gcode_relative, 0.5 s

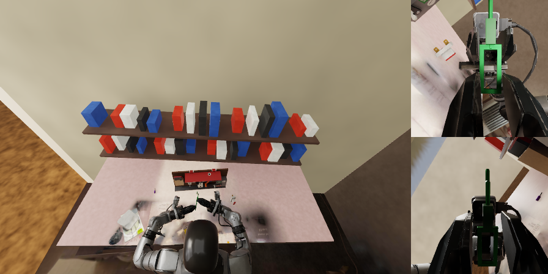R 283 39 147, 26 93 26, 57 7 -82, 25. L 250 63 123, 33 -93 15, -58 -7 81, 19. Camera -69 12 1021, 70 1 -72, 4 -100 3

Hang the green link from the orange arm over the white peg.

T1 G91 G1 X0.2 Y3.5 Z1.4 A0.2 B0.1 C0.1 S26.3
T2 G91 G1 X0.0 Y0.0 Z0.0 A0.0 B0.0 C0.0 S7.4
